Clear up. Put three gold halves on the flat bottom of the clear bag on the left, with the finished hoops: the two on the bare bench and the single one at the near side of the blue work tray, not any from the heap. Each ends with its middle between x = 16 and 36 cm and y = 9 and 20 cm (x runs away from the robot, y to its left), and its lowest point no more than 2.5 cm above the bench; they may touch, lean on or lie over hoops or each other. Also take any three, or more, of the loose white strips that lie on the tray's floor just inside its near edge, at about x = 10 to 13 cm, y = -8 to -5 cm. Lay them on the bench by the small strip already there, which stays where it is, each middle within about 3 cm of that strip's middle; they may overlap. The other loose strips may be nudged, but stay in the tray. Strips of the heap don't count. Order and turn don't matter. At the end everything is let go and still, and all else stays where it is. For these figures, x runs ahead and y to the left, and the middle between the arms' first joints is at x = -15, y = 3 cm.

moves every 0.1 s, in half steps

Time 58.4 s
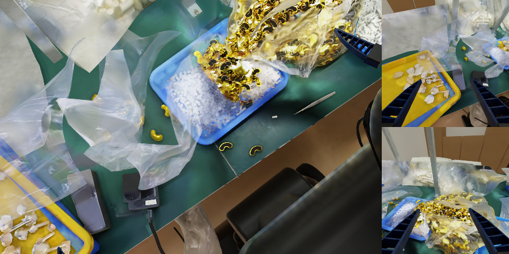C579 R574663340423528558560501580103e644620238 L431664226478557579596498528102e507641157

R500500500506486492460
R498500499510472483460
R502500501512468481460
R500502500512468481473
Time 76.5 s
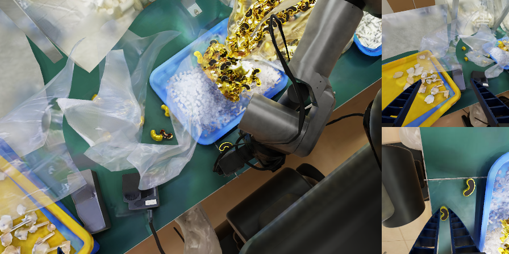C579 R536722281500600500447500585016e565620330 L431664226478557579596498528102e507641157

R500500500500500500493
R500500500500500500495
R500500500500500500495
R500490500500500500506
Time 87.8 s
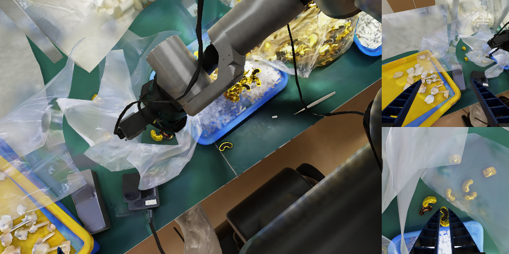C579 R477715299472596498443485581015e546609321 L431664226478557579596498528102e507641157

R503524500
R500520500
R500520500e508528493
R503516500e510526497
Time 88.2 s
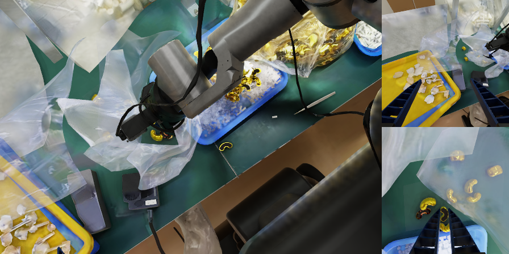C579 R477719299472596499443485581015e546612320 L431664226478557579596498528102e507641157

R502512497
R500504500500500500514
R500500500500500500512
R501500498500500500507
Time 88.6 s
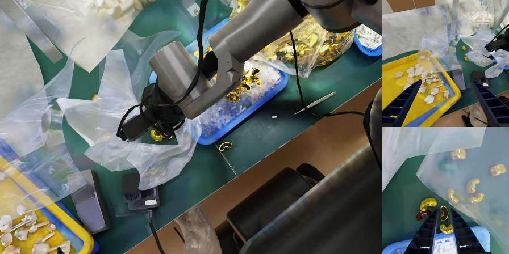C579 R477720299472596499443485581027e546614319 L431664226478557579596498528102e507641157

hold
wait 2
R501488498
R500476500
R498478503
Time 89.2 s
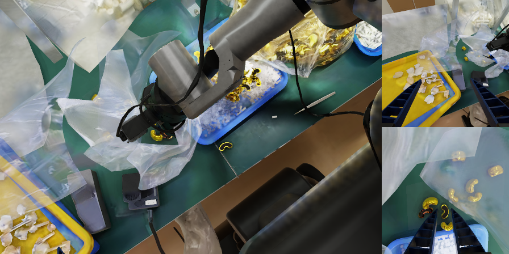C579 R477718298473596498443485581027e547612320 L431664226478557579596498528102e507641157

R498480503
R500474500
R499468502
R499474502
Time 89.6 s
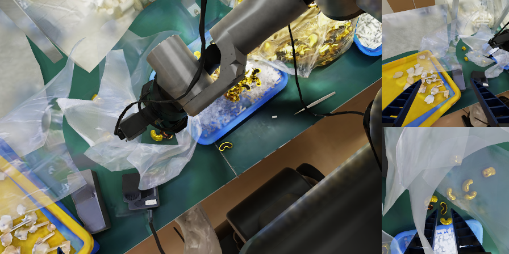C579 R477713298472596499443485581027e547609322 L431664226478557579596498528102e507641157

R498486503
R499496502
hold
hold
R510500497500502497500e502500501
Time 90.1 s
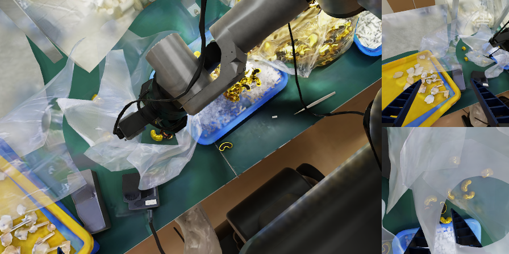C579 R477712298473596499443485581027e547608322 L431664226478557579596498528102e507641157

R535506484496508492500e506500505
R565510466495514486500e510500510
R597514458496516479500e513502512
R614510451495518476500e516502515
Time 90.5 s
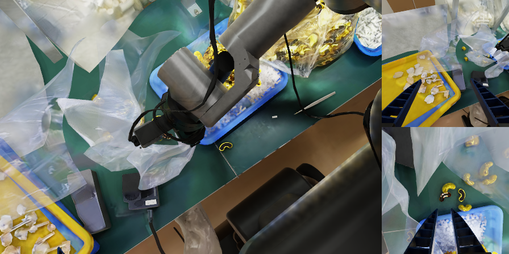C579 R492713292484599498452494588027e549608324 L431664226478557579596498528102e507641157

R622504454497520478500e518502516
R618500459498518479500e518502513
R607496468502516481500e514502511
R582492477502514487500e511502508
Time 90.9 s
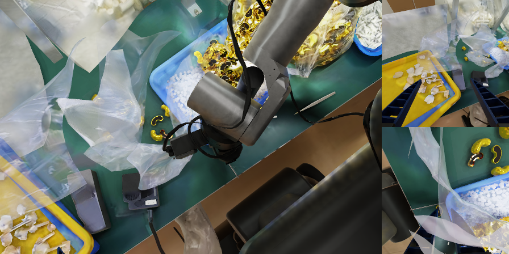C579 R515713284497600500465499594027e552609327 L431664226478557579596498528102e507641157

R551494486502506491500e508502506
R521498496e503502502
R504500498
hold
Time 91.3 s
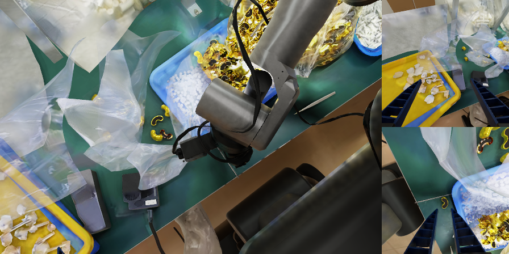C579 R519713283500600500466500594027e553609327 L431664226478557579596498528102e507641157

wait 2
R501512498
R501524498
R503530500
R501532498
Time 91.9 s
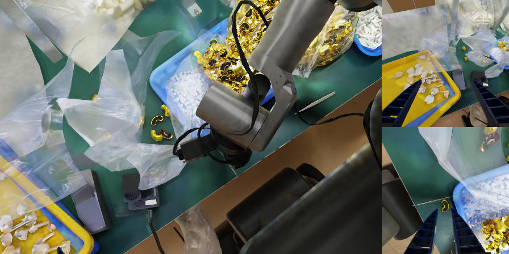C579 R519717283500600500467500594027e553612326 L431664226478557579596498528102e507641157

R500520500e512526497
R500516500e516528499
R500518500
R502518501
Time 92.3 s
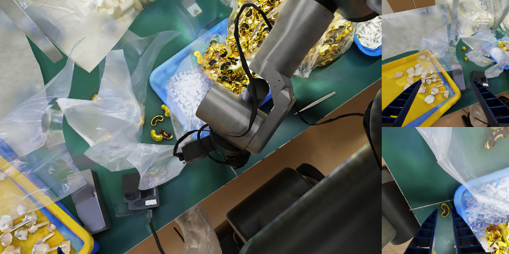C579 R519721283500600500467500594027e555616325 L431664226478557579596498528102e507641157

R501514498
R500506500500500500495
R500502500499500502495
R500502500499500502492
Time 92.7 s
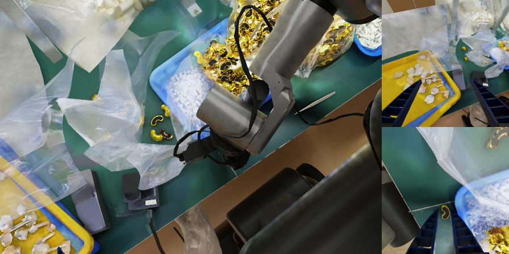C579 R519722283500600500467500594022e555617325 L431664226478557579596498528102e507641157

R500502500500500500492
R500500500500500500492
R500500500500500500493
R500500500500500500493
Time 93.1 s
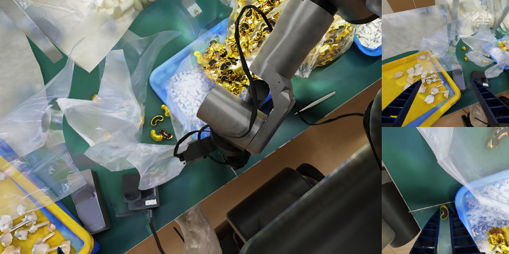C579 R519722283500600500467500594015e555617325 L431664226478557579596498528102e507641157

R500500500500500500495
R500500500500500500495
R500490500500500500506
R500480500
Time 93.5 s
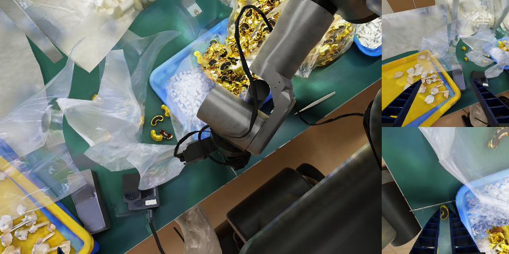C579 R520721282500600500467500594015e555617325 L431664226478557579596498528102e507641157

R498472503
R498470503
R498470503
R498470503
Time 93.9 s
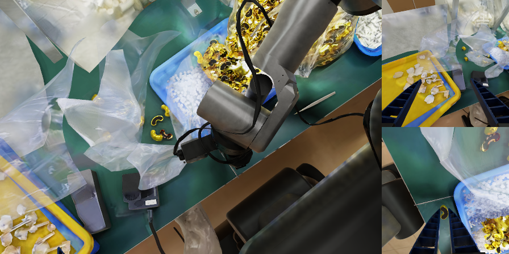C579 R520716282500600500467500594015e555614327 L431664226478557579596498528102e507641157

R498470503
R499470502
R499480502
R498492503
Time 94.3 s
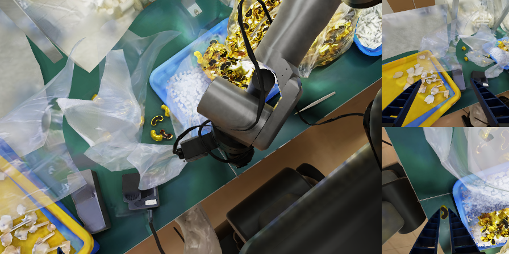C579 R520710282500600500467500594015e555610328 L431664226478557579596498528102e507641157

hold
Re496490499
Re496490499
hold
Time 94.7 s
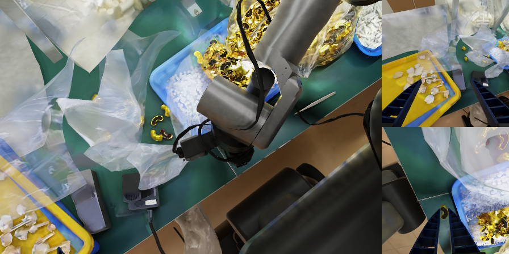C579 R519710283500600500467500594015e554609328 L431664226478557579596498528102e507641157

hold
hold
R492502501e497498498
R467510510498500503500e492498494
R432516524496500509500e486494492
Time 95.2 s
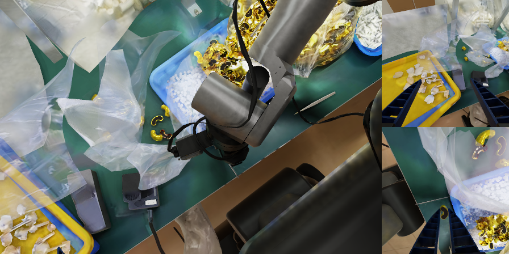C579 R517711283499600499466501594015e553609328 L431664226478557579596498528102e507641157

R403518540496502515500e483492490
R381516556497502520500e478492486
R368508569499502524500e478492483
R367496580502504527500e478492483
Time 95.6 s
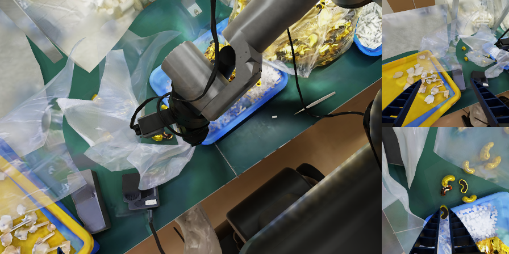C579 R490714295483598495467499594015e549607325 L431664226478557579596498528102e507641157

R377488578505502526500e481492486
R403484570506502522500e484494488
R441486546504502515500e490496493
R477494520502500507500e497498498
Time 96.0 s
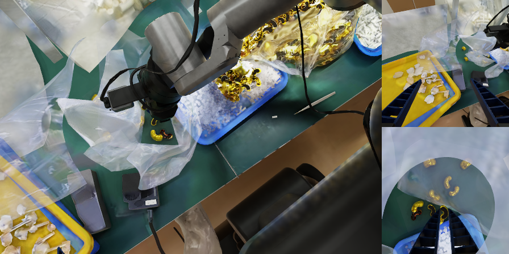C579 R473711306469595498468492594015e547606323 L431664226478557579596498528102e507641157

R496500505
hold
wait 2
R499512502
R500524500
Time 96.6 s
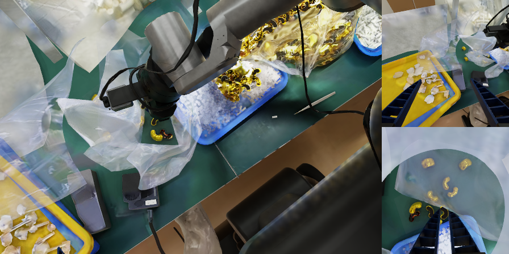C579 R473712306469595498468491594015e546607322 L431664226478557579596498528102e507641157

R501532498
R501530498
R503520500
R503518500e506526495
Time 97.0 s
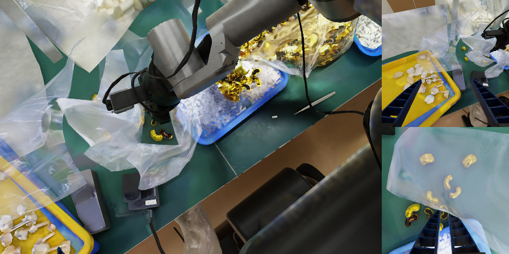C579 R473717307469595498468491594015e546610320 L431664226478557579596498528102e507641157

R500520500e506530492
R501518496
R501510498
R501504498500502500514
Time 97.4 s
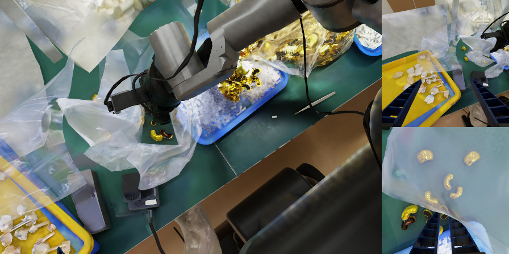C579 R473720306469595498468491594015e547614320 L431664226478557579596498528102e507641157

R500502497500500500510
R501502496500500500505
hold
hold
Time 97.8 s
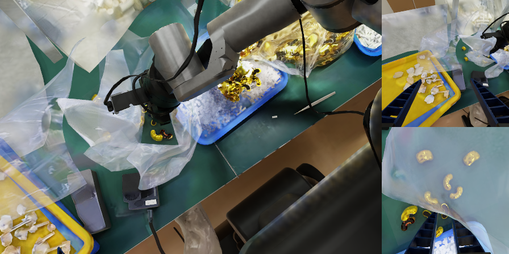C579 R473720307469595499469491595026e547614319 L431664226478557579596498528102e507641157

hold
R501488498
R501476498
R499478504
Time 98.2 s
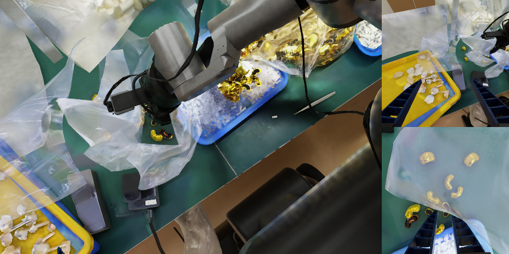C579 R473718306469595498468491594026e547612321 L431664226478557579596498528102e507641157

R498478503500500500495
R500474503501500498495
R498468503500500500492
R498472503500500500492
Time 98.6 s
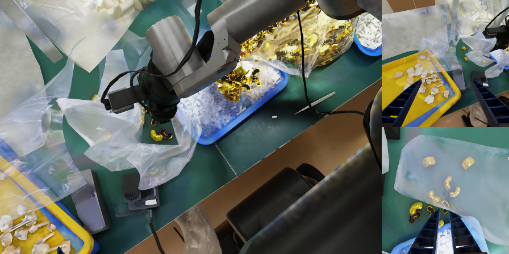C579 R473713306469595498468491594017e547609322 L431664226478557579596498528102e507641157

R499484504500500500493
R499494502
hold
hold
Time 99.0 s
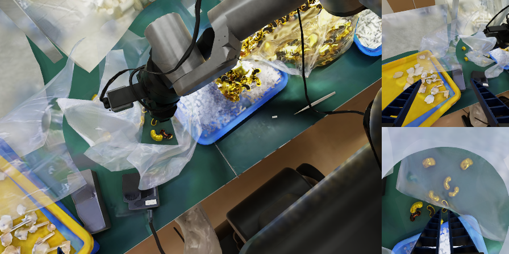C579 R473712306469595498468492594012e548608323 L431664226478557579596498528102e507641157

hold
R513500502500500497500e505498506
R551508506500500490500e518496519
R598514506502502481500e536494532
R640516507502500474500e552492544
